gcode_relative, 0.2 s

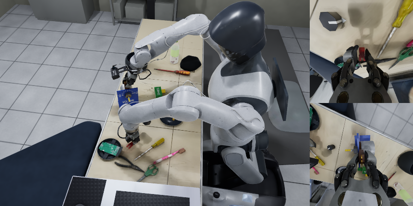R 582 -64 189, 38 11 -92, 38 -93 5, 15. L 494 213 45, 1 -4 -100, -81 59 -3, 17. Camera 291 835 1122, 9 -64 -76, -99 -15 1

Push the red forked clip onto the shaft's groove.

T1 G91 G1 X0.0 Y0.0 Z0.0 A0.0 B0.0 C0.0 S0.0
T2 G91 G1 X4.3 Y-7.7 Z8.9 A-4.3 B-0.7 C6.2 S0.0
